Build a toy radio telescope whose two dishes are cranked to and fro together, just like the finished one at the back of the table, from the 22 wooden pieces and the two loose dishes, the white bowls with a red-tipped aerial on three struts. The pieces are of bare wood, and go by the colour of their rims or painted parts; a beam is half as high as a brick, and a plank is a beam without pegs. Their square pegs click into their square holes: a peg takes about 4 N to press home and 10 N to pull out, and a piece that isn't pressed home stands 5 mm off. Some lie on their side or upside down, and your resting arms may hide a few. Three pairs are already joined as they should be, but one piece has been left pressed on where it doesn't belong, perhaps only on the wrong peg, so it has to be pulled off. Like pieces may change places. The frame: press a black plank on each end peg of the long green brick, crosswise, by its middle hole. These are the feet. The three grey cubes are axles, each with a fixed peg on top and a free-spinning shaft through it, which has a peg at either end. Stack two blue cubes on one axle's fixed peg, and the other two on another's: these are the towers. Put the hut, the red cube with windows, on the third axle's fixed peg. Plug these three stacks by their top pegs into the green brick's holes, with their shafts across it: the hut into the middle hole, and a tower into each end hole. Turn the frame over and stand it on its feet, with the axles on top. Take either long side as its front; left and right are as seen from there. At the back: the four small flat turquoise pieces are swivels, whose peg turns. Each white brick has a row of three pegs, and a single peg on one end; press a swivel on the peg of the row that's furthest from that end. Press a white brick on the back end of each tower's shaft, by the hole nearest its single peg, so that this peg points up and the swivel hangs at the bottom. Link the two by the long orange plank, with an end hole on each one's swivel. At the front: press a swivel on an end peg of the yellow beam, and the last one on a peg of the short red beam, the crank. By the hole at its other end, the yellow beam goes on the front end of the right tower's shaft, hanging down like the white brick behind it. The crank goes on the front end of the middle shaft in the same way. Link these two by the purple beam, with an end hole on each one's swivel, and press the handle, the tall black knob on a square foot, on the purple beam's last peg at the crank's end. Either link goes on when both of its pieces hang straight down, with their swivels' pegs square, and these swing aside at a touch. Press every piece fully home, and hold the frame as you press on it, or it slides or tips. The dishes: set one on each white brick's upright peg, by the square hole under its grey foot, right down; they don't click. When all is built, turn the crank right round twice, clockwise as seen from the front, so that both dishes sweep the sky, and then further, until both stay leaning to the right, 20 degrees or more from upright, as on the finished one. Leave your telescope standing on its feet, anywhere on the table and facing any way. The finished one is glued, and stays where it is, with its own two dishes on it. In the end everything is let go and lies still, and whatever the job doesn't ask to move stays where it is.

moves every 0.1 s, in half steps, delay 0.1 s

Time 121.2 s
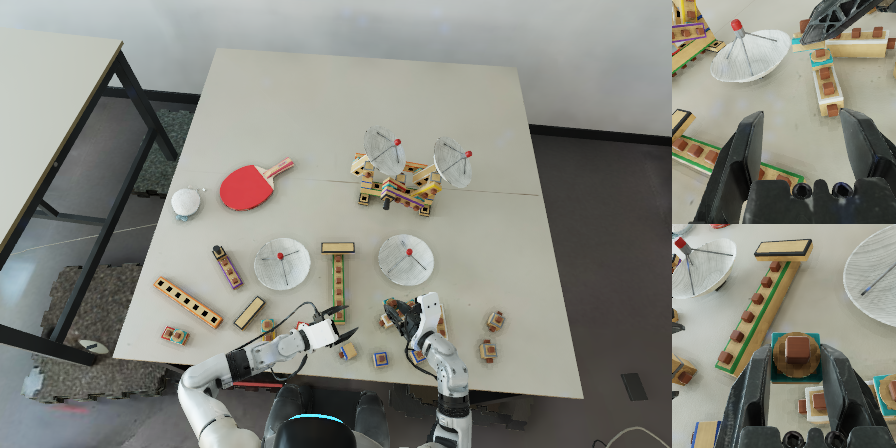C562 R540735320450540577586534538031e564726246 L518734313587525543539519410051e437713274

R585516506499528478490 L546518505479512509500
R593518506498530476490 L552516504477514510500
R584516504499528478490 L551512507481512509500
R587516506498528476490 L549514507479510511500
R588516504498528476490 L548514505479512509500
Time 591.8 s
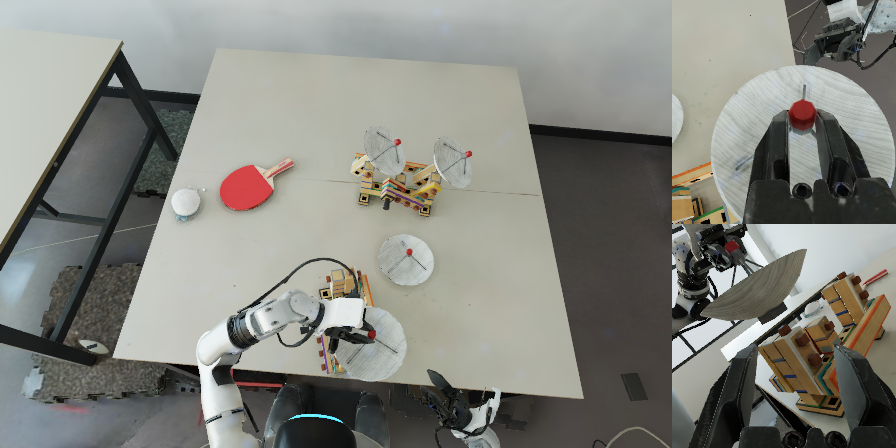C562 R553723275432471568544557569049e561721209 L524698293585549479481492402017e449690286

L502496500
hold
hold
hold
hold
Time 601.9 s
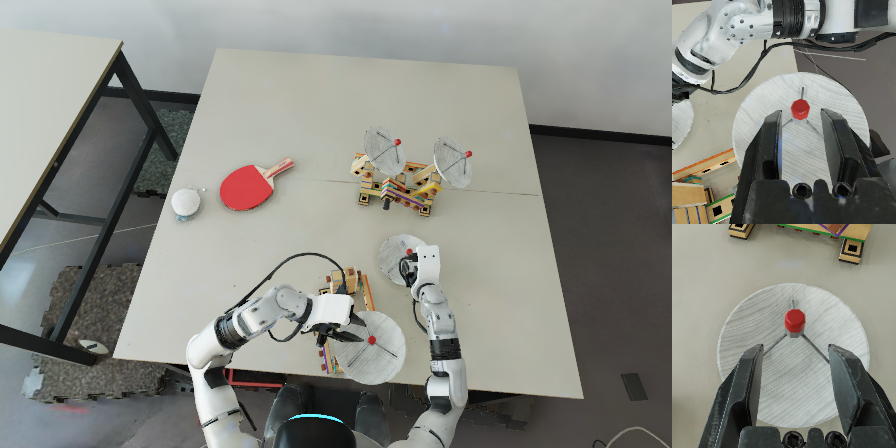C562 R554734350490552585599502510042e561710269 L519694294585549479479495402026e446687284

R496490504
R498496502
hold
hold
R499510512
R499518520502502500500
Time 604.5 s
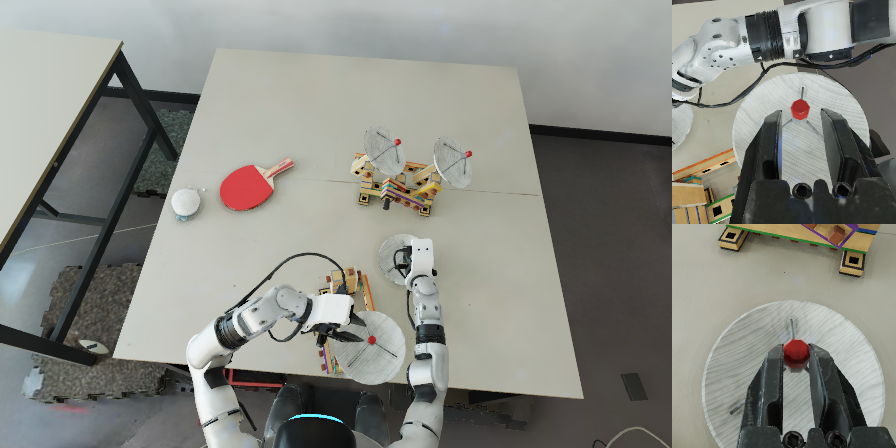C562 R553739358493549587600500507016e552708276 L519694294585549479479495402026e445688284

R500482498 L492492525503488490524
R500464498 L483484549507478480524
R488436497498496502490 L478482560508472471514
R478420497 L478484556510472471500
R480432497 L485490539509478479500
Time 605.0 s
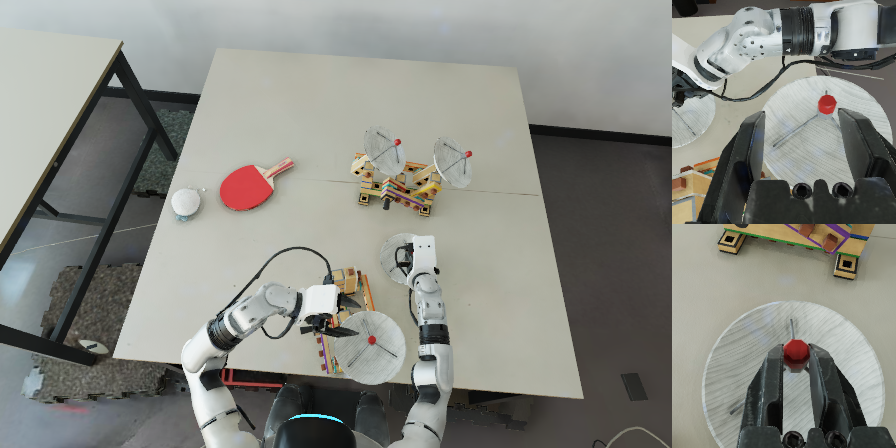C562 R554733357494551586600499507016e554706275 L516692302591539491491498400049e442691283

R474432494 L484492533509478479500
R469426492500496504490 L482496535508476475500
R474432494 L482496529507480480500
R471434490 L484496525511482479500
R467432486502496502490 L480500527510478477500
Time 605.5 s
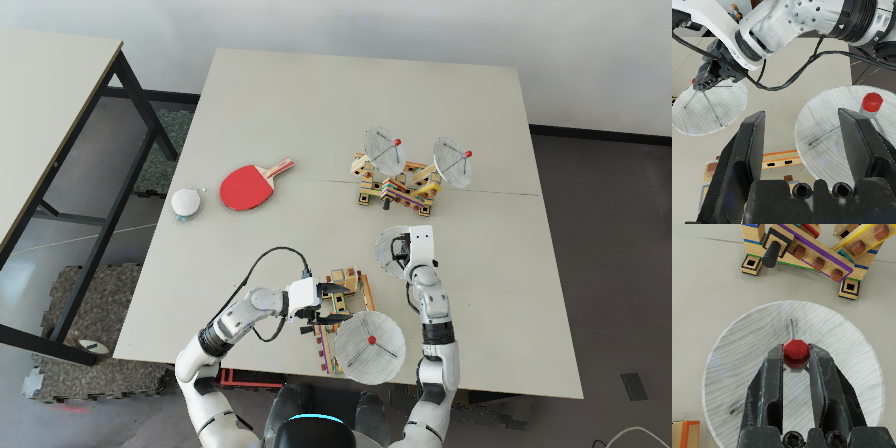C562 R549720355492552585600500509016e555701276 L513693309597525508508502400049e437699279

R469436490 L482502523509480481500
R467436488 L481502521511478479500
R463432484500496504490 L479508521512476477500
R465440486500496504490 L481508515511480481500
R461444485500494504490 L481506511513480481500
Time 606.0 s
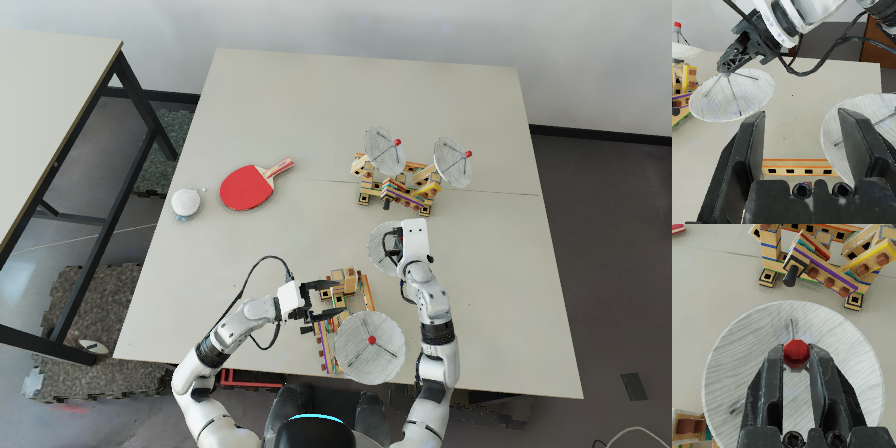C562 R542707353491552585599499511016e554697278 L508696314596509525524503403049e434708274

R457442483 L479514511512478477500
R461446485500494504490 L483516509509480481500
R457450481500494504490 L482514505511480481500
R450450477 L478522503513476479500
R453458481500494502490 L482522499511480481500
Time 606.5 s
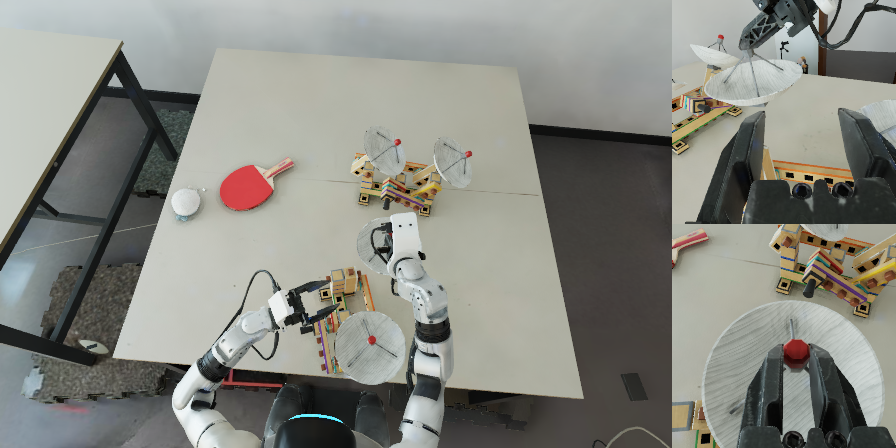C562 R534697349489553584599499513016e550691280 L504701317591494540540502409049e432716267

R452462477500494502490 L482520497513480481500
R446468474498494502490 L480530493513478479500
R444472476498492504490e480488505 L481530493509482481500
R448482475500494504490e484496503 L481534489511482483500
R438498474498494504490 L481542485511480481500
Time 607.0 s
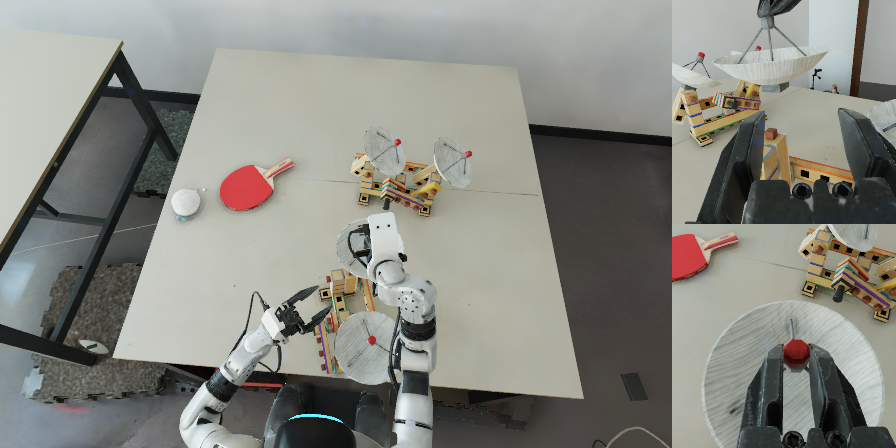C562 R523690344486554583599499517016e542689282 L499708318581478554555500417049e435727257

R432500475500490504490 L483542483509482483500
R465504482 L487536481509486487500
R481512489 L491534479507490489500
R483516491e514514497 L495534478505490490500
R485512493500498504490e518510497 L499528478503494492500
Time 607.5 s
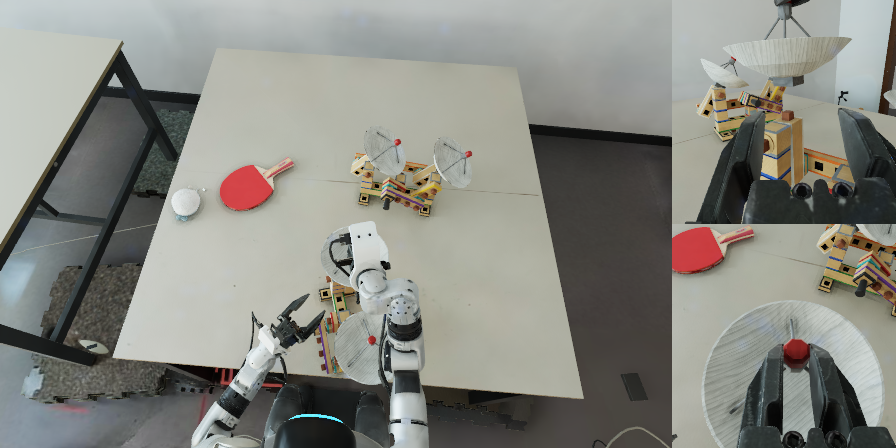C562 R514692340483554583598500520016e538693283 L494717316569466564567496426049e440733249

R484510495 L501524480504496494500
R478510494498494504490 L501522480502498494500
R486506495 L505516482502500496500
R492508497 L507510483
R494508498 L509506485
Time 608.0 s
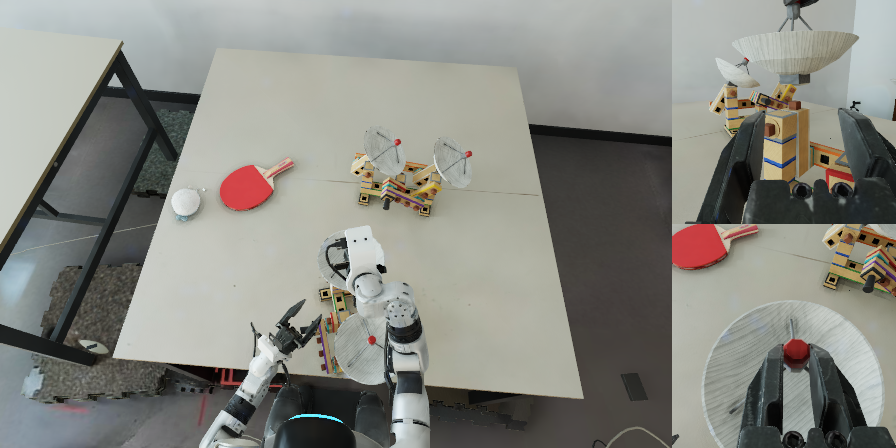C562 R512694339482554582598500521016e540695283 L492721315563462567571494430049e443736245

R496508498 L511504485
R496506500 L511504485
R496506500 L511504485
R496504500e512502497 L511504485
R496502500e510500497 L509500487
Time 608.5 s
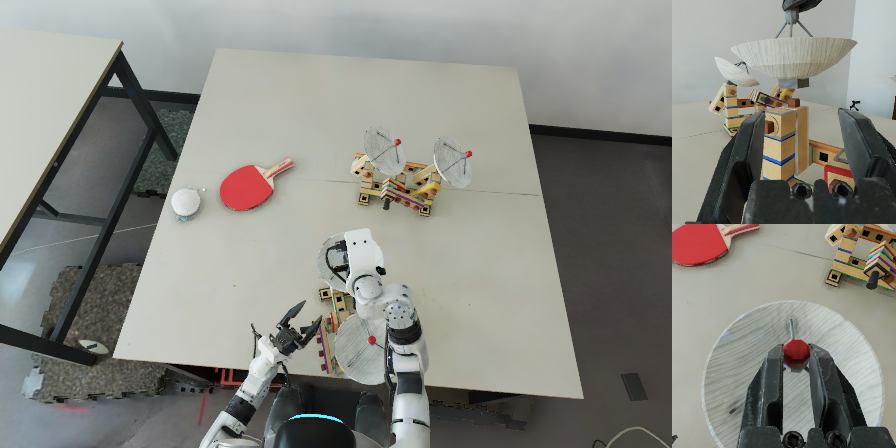C562 R512697339482554582598500521016e540696282 L492722314564462567570494429049e443736245

R494500498 L505498492
R492500499 L504500496
R494498498
R496498498
R496498498
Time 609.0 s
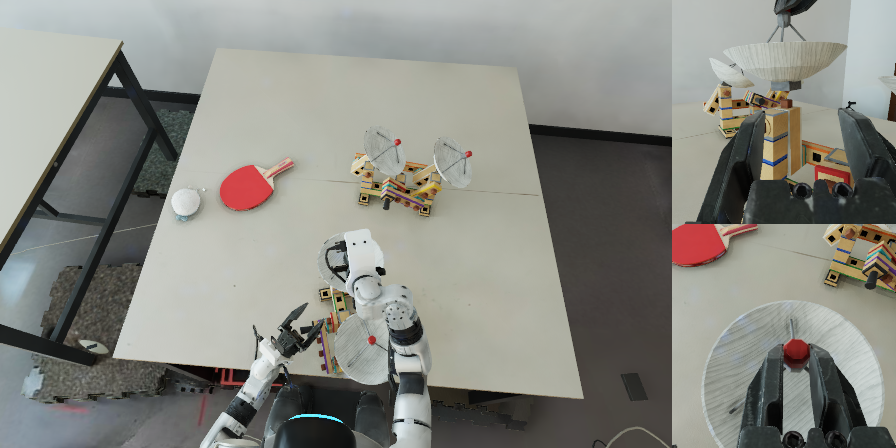C562 R512697339482554582598500521016e542696282 L493721313565461566569494428049e443736244

hold
hold
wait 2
R504500504500502500490
R511502507502506502490
R511506507
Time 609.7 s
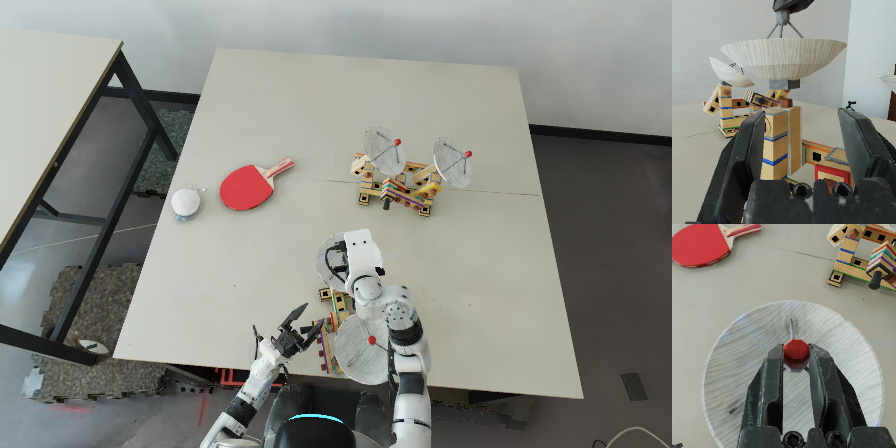C562 R511697339481554582598501521016e542697282 L493722313565462566569494428049e443736244

R510506505
R506504502
R504506502
R504506502
R504506502
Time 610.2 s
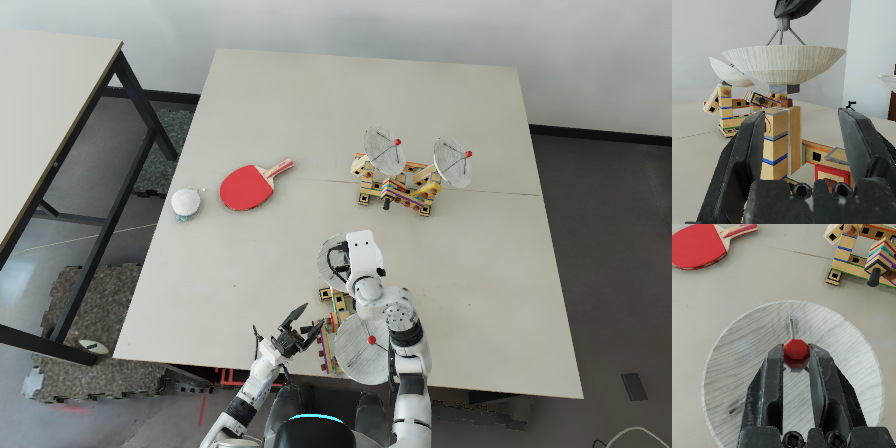C562 R512698340482553583598502520016e542698282 L493722313565462566569494428049e443736244

R502504500
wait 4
R504498502
R506496502
R506498502
R506500502
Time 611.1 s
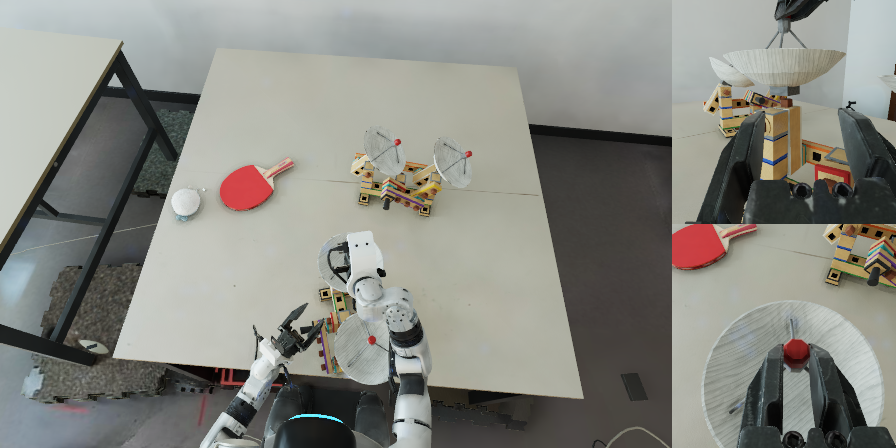C562 R513699340482553583598502519016e542699282 L493722313565462566569494428049e443736244

R504502502
R504502502
R504502500
hold
hold
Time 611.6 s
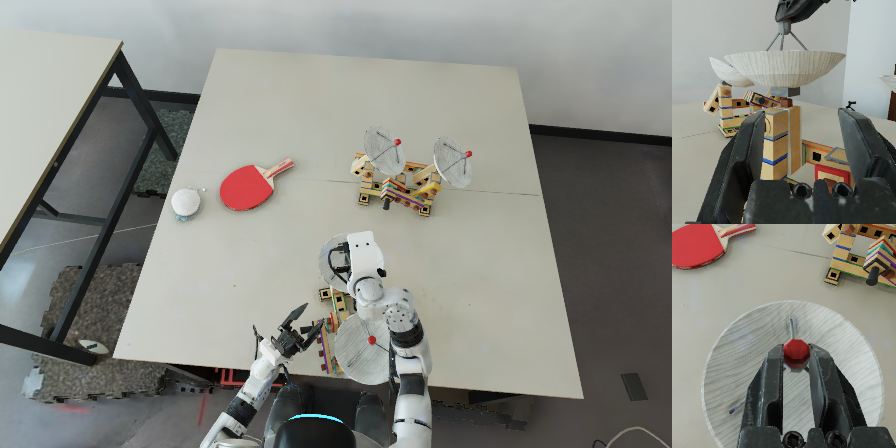C562 R513699340483553583598502519016e542699281 L493722313565462566569494428049e443736244

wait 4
R502500500
R502502500
R502504500
hold
R500502500
hold
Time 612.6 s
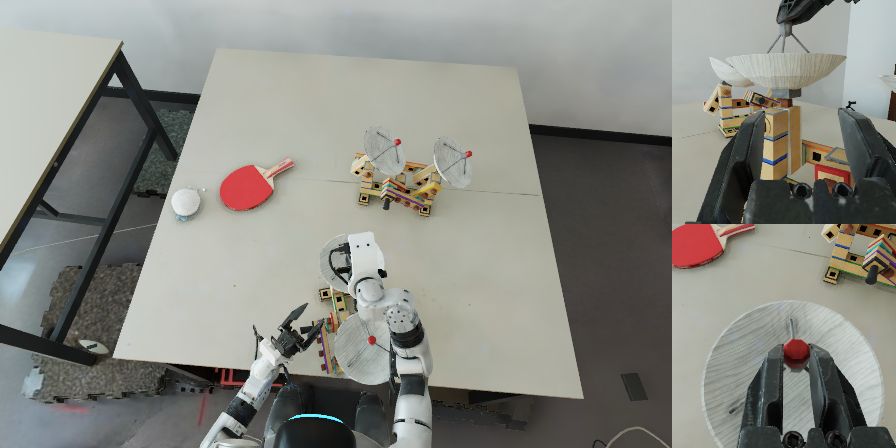C562 R513700340483553583598502519016e543699281 L493722313565462566569494428049e443736244

hold
hold
hold
R498498500
hold
hold
hold
R498500500
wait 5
R500502500
R500504500
R500506500
R500508498
R500508498
R500508498
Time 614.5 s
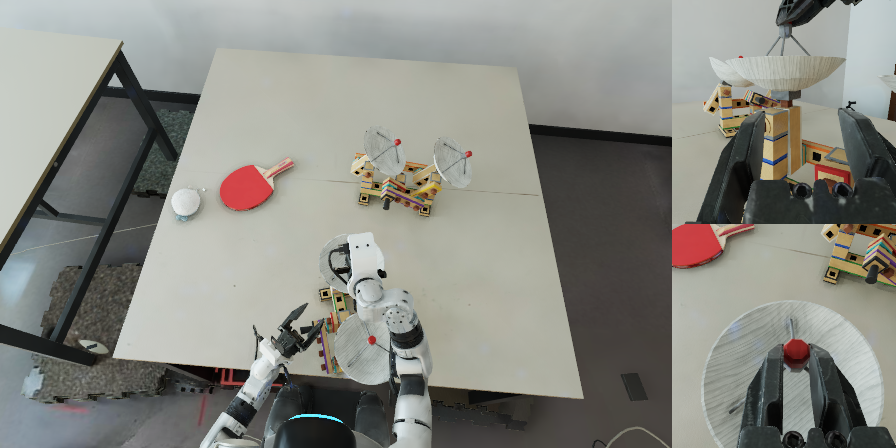C562 R513700340483553583598502519016e543700281 L493722313565462566569494428049e443736244

R500506500
R500506500
hold
hold
hold
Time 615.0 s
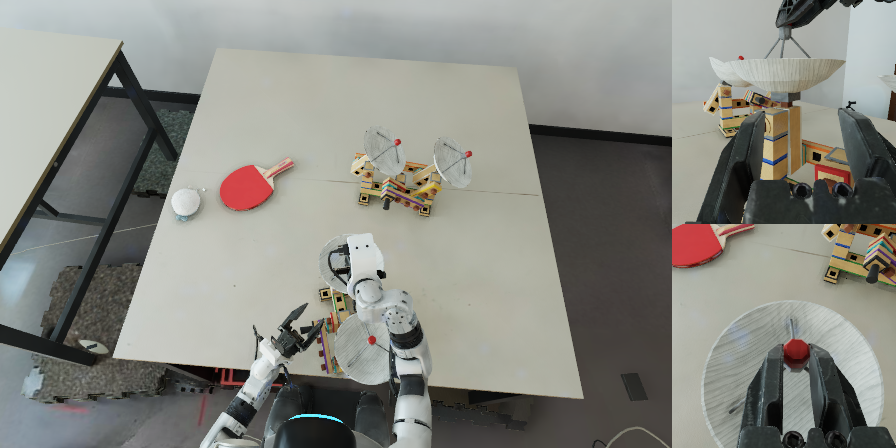C562 R513701340483553583598502519016e543701281 L493722313565462566569494428049e443736244

hold
R500508500
R502512500
R500516498
R500522498
R500520498
R500520498494498498490
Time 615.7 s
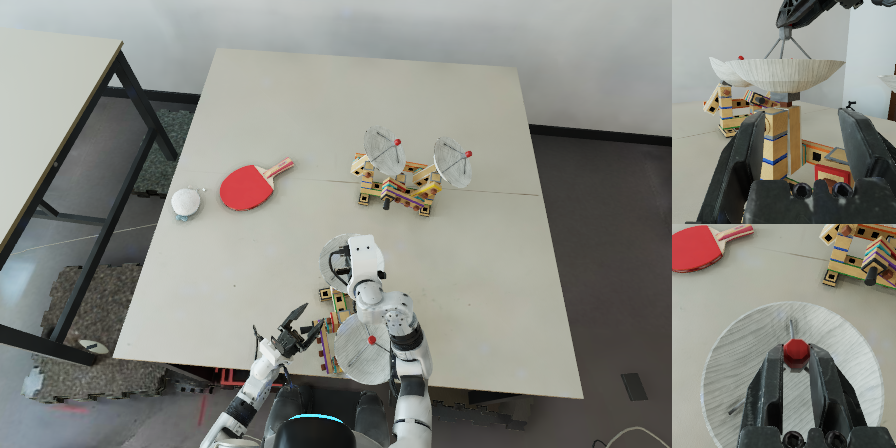C562 R513701340483551585598502518016e543702281 L493722313565462566569494428049e443736244

R500520498492498497490
R500520498492498497490
R500520496494498496490
R500520496494498498490
R500518496494498498490
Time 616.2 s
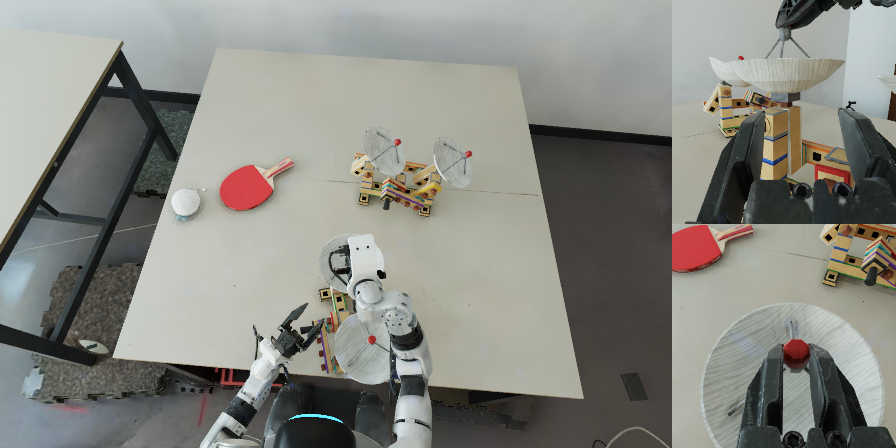C562 R513701340483551584598502518016e543701281 L493722313565462566569494428049e443736244

R500518498494498498490
R500520498494498498490
R500518498494498498490
R500518496494498498490
R500518496494498498490
R500518496494498498490
R500520496494498498490
R500522496494498498490
R500522496494498496490
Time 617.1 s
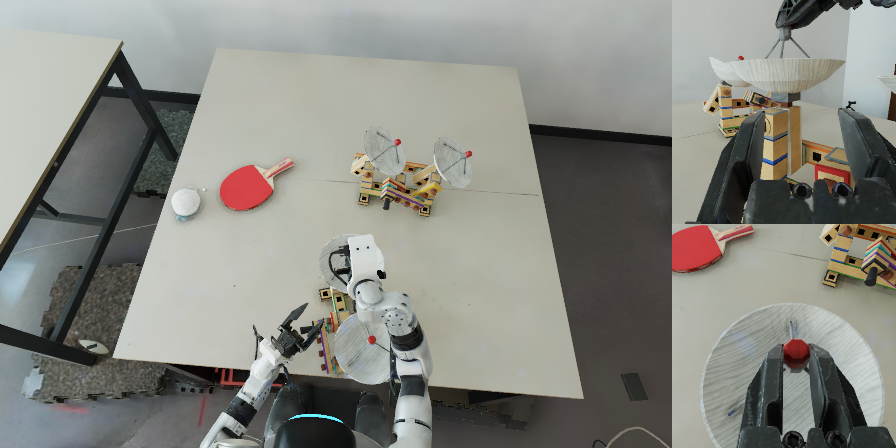C562 R513701340483551585598502518016e543702281 L493722313565462566569494428049e443736244

R502524496492498497490
R502524496492498497490
R500522496492498499490
R500522496492498499490
R500522496492498499490
R500522496492498499490
R500522496494498498490
R500522496494498498490
R500522496494498496490
R500522498492498497490
R500522498492498497490
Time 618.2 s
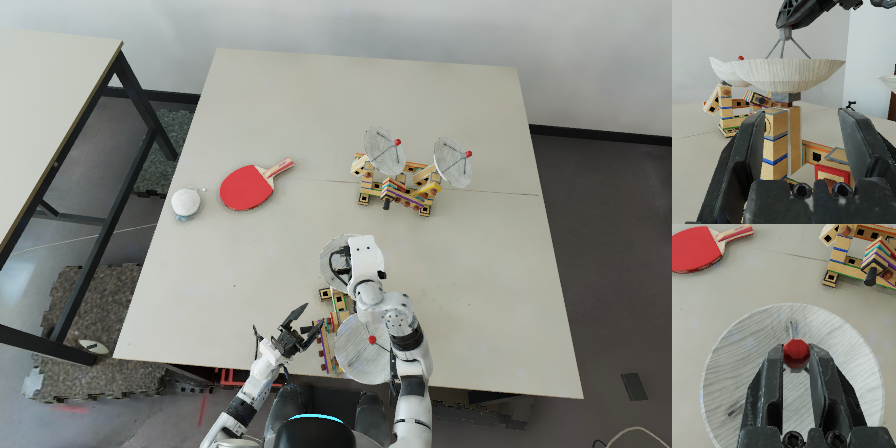C562 R513701340483550585598502518016e543702281 L493722313565462566569494428049e443736244

R500522496492498499490
R500520496494498498490
R500520496494498498490
R500518496494498498490
R500516498494498498490
R500516498494498498490
R500506498
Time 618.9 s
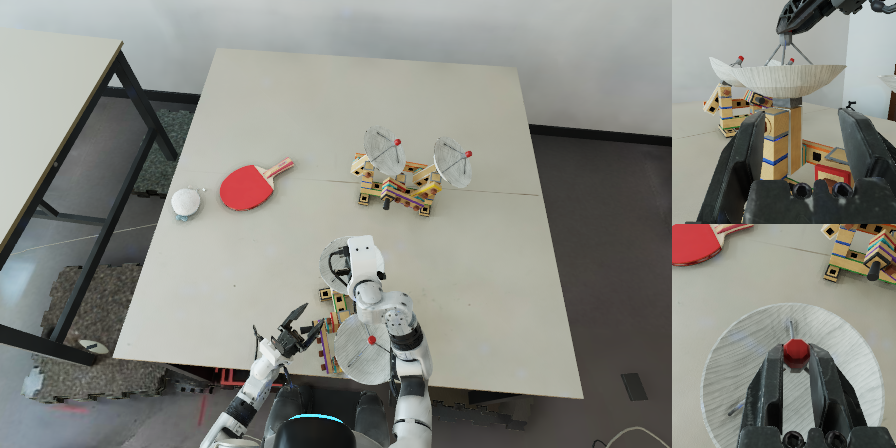C562 R513703340483553583598501519016e543702281 L493722313565462566569494428049e443736244

hold
hold
hold
hold
R498502500500500500521
R500502500500500500521
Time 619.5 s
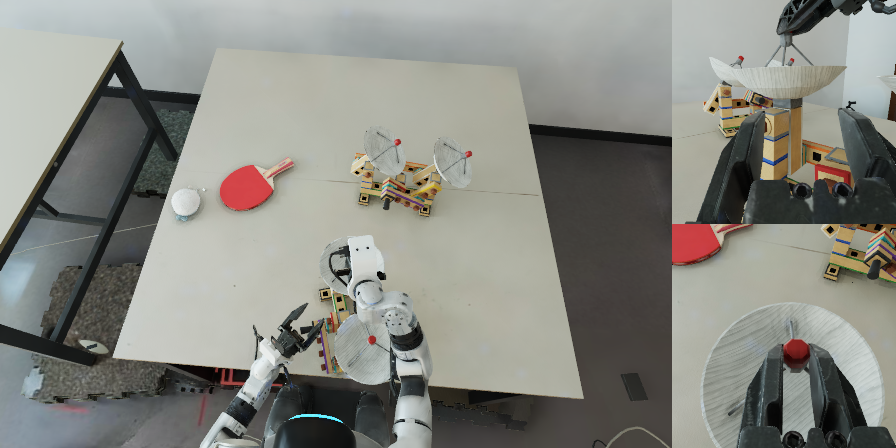C562 R513703340483553583598501519017e543702281 L493722313565462566569494428049e443736244

R500498502502500500516
R502492502
R502490502
R502492502
R502494502
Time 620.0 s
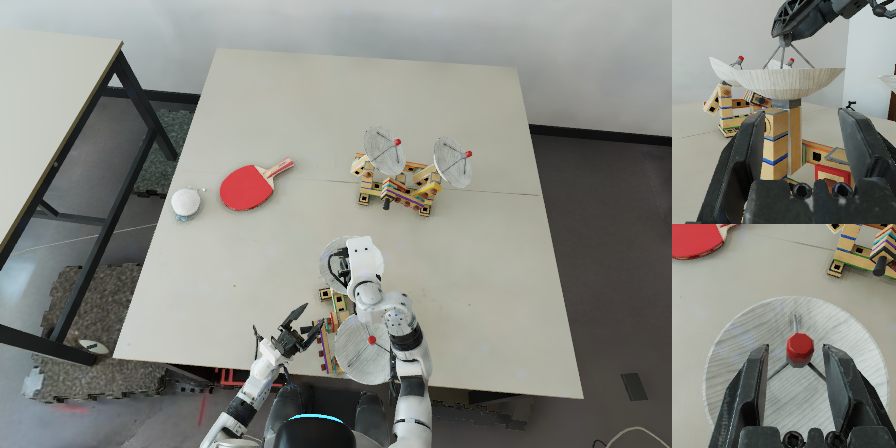C562 R513704339482554582598502520035e543702281 L493722313565462566569494428049e443736244

R502482498 L490514497497512508492
R502470494 L479526491495524514492
R501462490 L469536490491532519495
R501464490 L467536492489532519500
R513460489502490504500 L465536492489532521500
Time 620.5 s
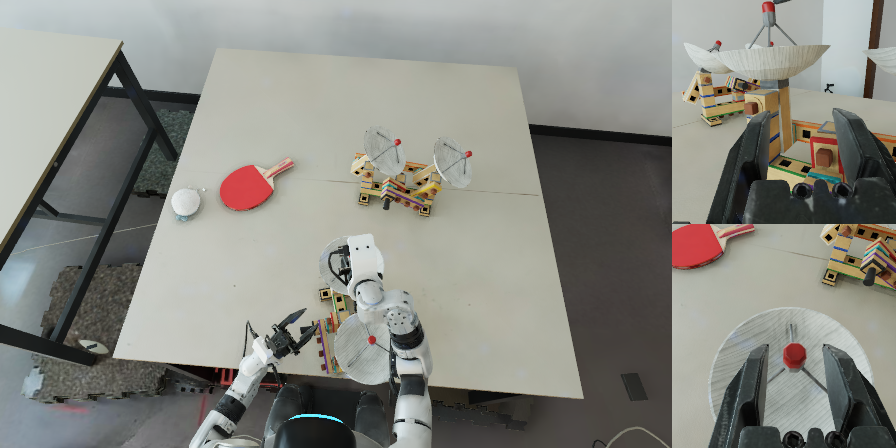C562 R513698339483552584598501519035e543699281 L490727311577470556558498419042e438733246

R523456486506482504500 L465534492489532521500
R529460488510476503500 L463534492491532521500
R521464487510474505500 L462536495491532521500
R528474492512478503500e555484478 L462536495489530519500
R524486494510480503500e556488474 L466532496489526517500
